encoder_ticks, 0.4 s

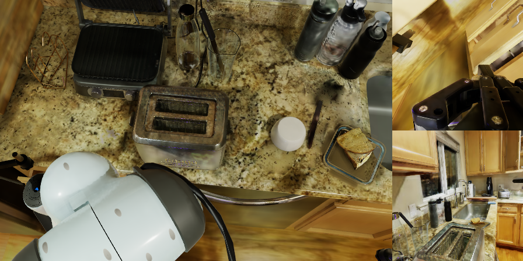R joints 20 11 30 -154 -46 160 129, 224 310 17, 11 -9 -99, 58 82 -1, 1. Camera 93 -14 1056, 40 11 -91, 26 -97 0
2274,2172,2392,296,1521,3868,3514,1

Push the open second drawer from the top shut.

2462,2302,2338,440,1251,3694,3702,0
